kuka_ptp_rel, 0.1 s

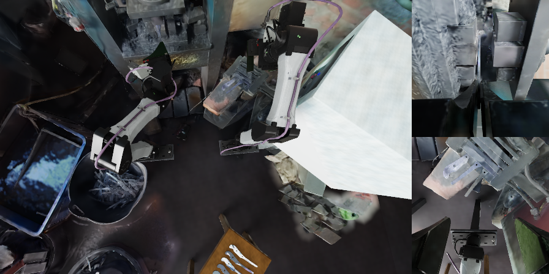R joints -11 86 110 -88 -6 -9, 273 -270 750, 44 2 -90, 0 -100 -2, 87. L joints -30 75 44 27 -47 -93, 403 110 736, 96 29 -5, 5 1 100, 3. Camera -82 0 1335, 16 -6 -98, -9 -100 5

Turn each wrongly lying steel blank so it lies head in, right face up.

L: PTP_REL {A1 0.34, A2 1.14, A3 0.40, A4 0.33, A5 -0.04, A6 0.04}
L: GRIP(0.2)
